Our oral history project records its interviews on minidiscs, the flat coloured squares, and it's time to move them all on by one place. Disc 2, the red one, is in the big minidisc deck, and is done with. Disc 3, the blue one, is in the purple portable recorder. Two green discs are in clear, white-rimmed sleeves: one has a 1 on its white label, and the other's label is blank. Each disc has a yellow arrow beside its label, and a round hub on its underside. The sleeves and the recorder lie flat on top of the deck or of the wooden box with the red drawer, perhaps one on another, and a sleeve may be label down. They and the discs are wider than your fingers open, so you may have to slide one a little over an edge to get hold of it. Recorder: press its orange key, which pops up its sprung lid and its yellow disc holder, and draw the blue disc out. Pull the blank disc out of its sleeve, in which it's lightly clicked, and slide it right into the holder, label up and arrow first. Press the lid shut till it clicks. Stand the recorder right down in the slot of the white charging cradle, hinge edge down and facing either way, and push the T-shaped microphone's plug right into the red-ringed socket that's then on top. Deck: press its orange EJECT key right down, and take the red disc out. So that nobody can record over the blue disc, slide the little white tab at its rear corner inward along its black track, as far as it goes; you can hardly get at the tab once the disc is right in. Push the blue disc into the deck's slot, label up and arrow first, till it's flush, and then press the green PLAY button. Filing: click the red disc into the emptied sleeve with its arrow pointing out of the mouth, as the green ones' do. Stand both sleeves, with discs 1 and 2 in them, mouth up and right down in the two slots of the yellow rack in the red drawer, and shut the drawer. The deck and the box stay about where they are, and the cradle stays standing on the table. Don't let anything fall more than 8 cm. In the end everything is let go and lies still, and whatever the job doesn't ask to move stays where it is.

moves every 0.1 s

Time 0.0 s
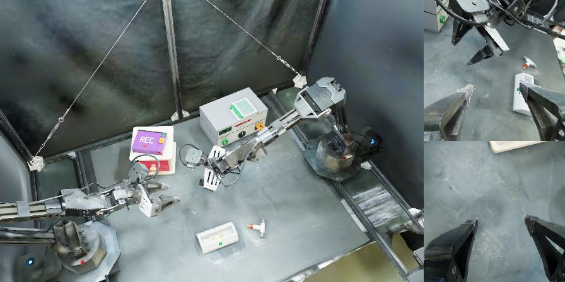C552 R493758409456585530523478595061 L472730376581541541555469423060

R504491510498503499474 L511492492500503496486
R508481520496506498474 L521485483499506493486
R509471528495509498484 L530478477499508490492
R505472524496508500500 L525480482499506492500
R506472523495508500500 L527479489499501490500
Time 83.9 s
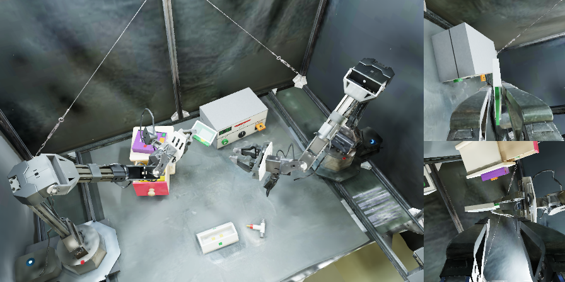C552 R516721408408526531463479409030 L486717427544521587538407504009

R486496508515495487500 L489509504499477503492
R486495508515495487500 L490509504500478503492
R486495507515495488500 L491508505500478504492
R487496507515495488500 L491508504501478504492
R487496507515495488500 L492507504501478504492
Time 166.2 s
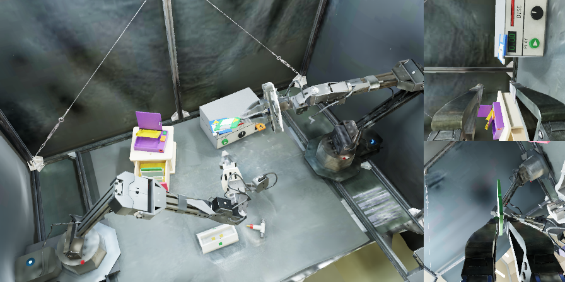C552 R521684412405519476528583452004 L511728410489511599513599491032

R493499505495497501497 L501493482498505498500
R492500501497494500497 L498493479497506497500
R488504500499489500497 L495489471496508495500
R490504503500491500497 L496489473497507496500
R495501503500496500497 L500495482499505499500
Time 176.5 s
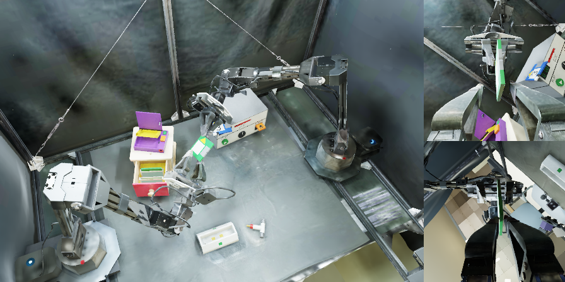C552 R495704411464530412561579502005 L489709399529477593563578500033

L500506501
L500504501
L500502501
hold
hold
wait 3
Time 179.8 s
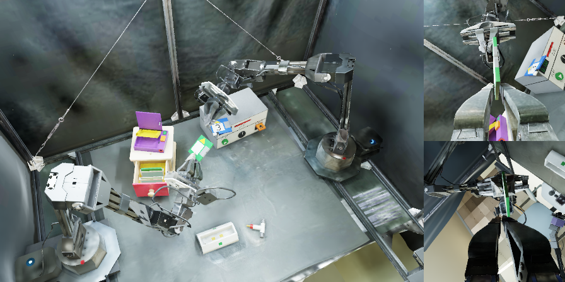C552 R497699418458528414566575493000 L489711399528480594560580500004

R492489480490515486500 L471500505488491515497
R492490478489515487500 L468501504487491515497
R492492482488515486500 L468502503486491515497
R492494485488515486500 L468503503486491516497
R493496488488515486500 L468504503486491516497
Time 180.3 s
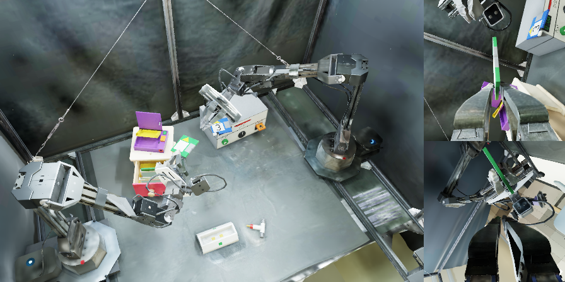C552 R493694411442525422575554462000 L475711402513506599537592489004

R494496490487514487500 L468504505486490516497
R495497492487514487500 L468503505486490515497
R496500494487514486500 L470501505487490514497
R496501496486515486500 L471499505487490514497
R497502496486514487500 L471499505487490514497
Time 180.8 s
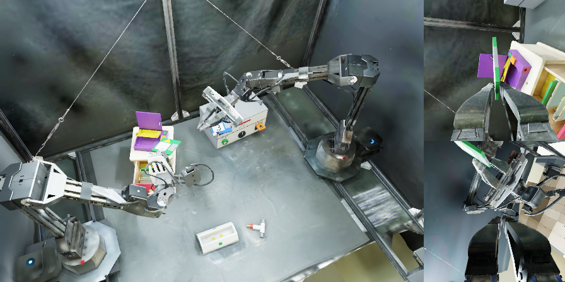C552 R491692410430523432571530436000 L460713404493528596515595474004

R498503498486514487500 L470499505487490514497
R498505499486514487500 L471499505487490514497
R499506501485515488500 L471499505487490514497
R499507501485514488500 L471499505487490514497
R500509503485514487500 L471499506487490514497
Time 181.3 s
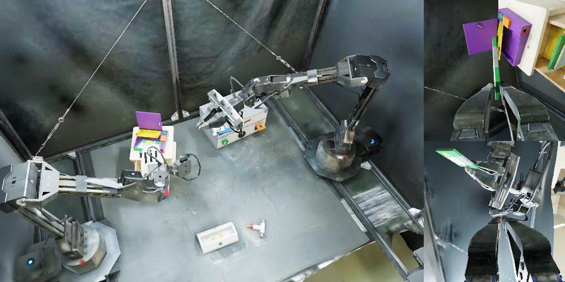C552 R490693411420523445557503418000 L447714406470542585499589455004

R501510504485514487500 L472500507487490515497
R502511504485514488500 L480506515491492511497
R502512506485515488500 L488512522494495508497
R503514507484515488500 L496510516497498504497
R504515508484515488500 L501504508
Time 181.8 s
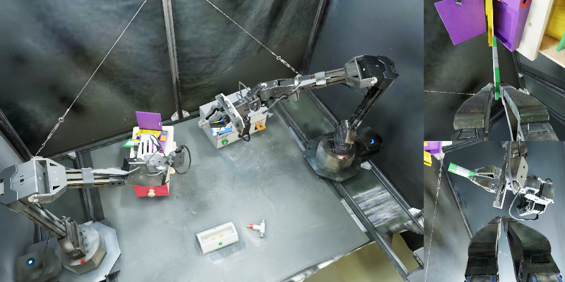C552 R491696416412526460535476409000 L438717411455547576493583445004

R505516508484515489500 L504500503
R506516509484515489500 L505499502
R507518509484515489500 L504499501
R507519510484515490500 L503498501
R508520510484515490500 L504498501
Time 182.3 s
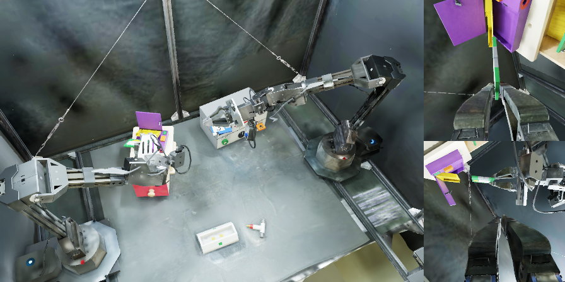C552 R494700422408531475508452413000 L439717411455547576493583444004

R509521511484516490500 L503498501
R510521512484516490500 L504498501
R511522512484516490500 L504498501
R513524512484516491500 L504498501
R513524512484517491500 L504498501
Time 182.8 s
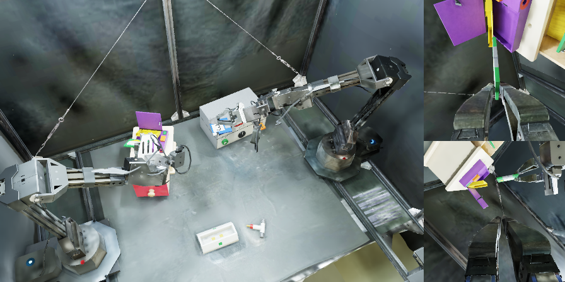C552 R499707429408538491480434428000 L439717411455547576493583444004

R514524512484517491500 L504498501
R515525512484517492500 L503499501
R517526513485518492500 L502500501
R518526514485519493500
R519527513487518493500
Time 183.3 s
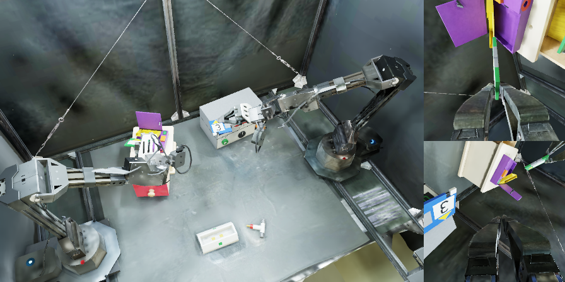C552 R507714437412547506455423455000 L439717412455547576492583445004

R519526513490517494500
R520526513490518494500
R521526513489518493500
R523527513488519493500
R525527514488520494500
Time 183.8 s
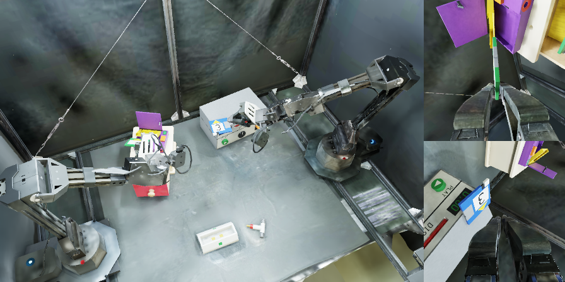C552 R516723445420556522440421484000 L439717412456547576492583445004

R526526513488520495500
R527526514489520494500
R528526513489521494500
R528526513490521495500
R530526513491522495500
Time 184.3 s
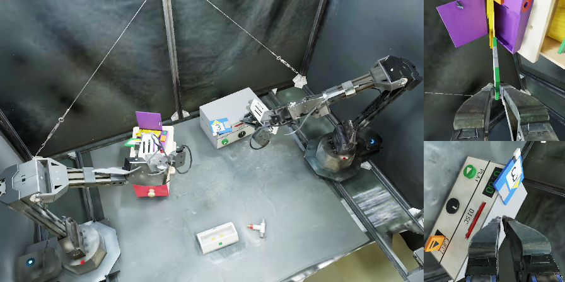C552 R528731452433565536436425517000 L439717412456547576492583445004

R531525513491522495500
R532523513492522496500
R532523512493522496500
R531522511494520496500
R527520509495517496500
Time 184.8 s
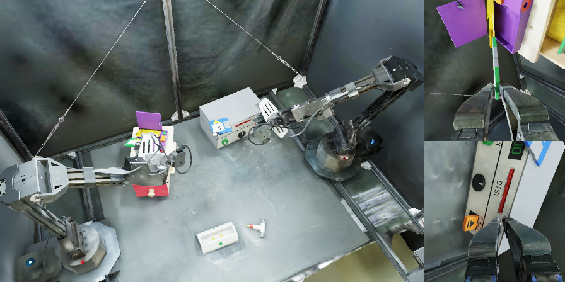C552 R542738458450572547443431545000 L439717412456547576492583445004

R522516507496515496500
R515512505498510497500
R512511505498508498500
R511511505498508498500
R511511505498508498500
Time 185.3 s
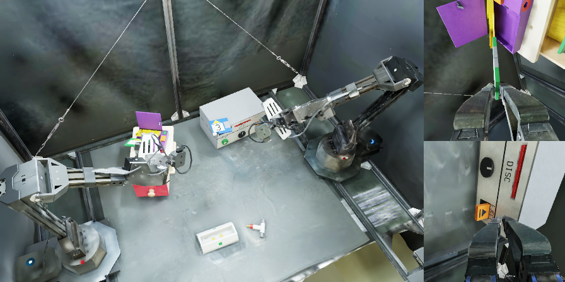C552 R548741460457575550449434555000 L439717412456547576492583445004

R511510504499507497500
R510510504499506497500
R509509504499506498500
R509509504499506498500
R508509504499506498500
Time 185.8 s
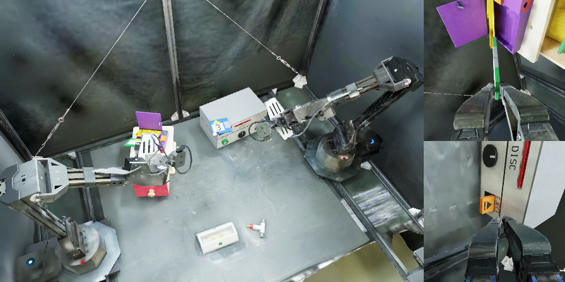C552 R552743462463577552453436561000 L439717412456547576492583445004

R505508503499504498500
R503507502
R502506501
R501506501
R501506501
R501506501
R501506500
R501506500
R501506501
R501506501
R501506500
R501506501
R501506501
R499512504501501499500 L502501504499500499497
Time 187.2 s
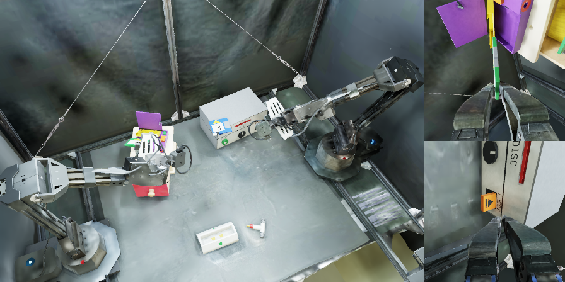C552 R553744462464577552454437563000 L439717412456547577492583445004

R498518506501501500500 L504503509498499499497
R497522508500501500500 L505506513498498498497
R497523509500501500500 L502507515498497498497
R496524508 L501507515498497498497
R497524507500501500500 L500508514
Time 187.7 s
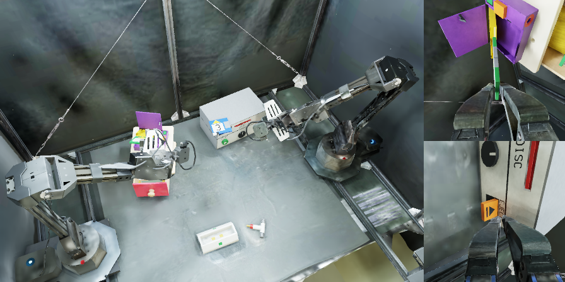C552 R551750465462576553458435564000 L442719416456550575494582443004

R499522504 L499507512
R501519502 L498506510
R502517501 L498503507
R502518500501500497500 L498501505
R503518500 L498500503
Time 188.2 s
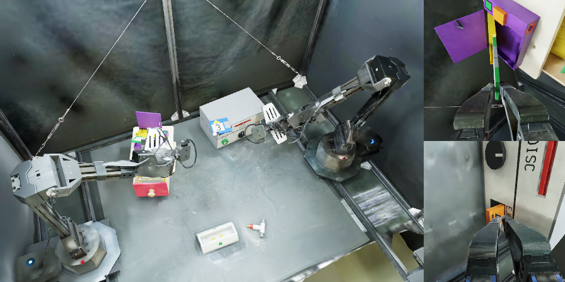C552 R550754466462576553459435564000 L442721419456550574494581442004

R503518500500499497500 L497500503
R502517499 L497500503
R502517499 L497500502
R503515500 L498500502
R504515500 L498500502
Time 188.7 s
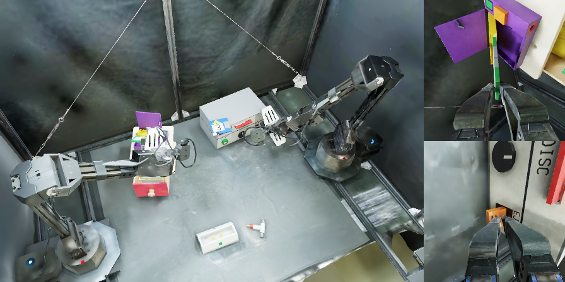C552 R549758466461576553459435563000 L442721419456550574495581442004

R504516500 L498500501
R504514499
R504512499
R505510499
R505509499
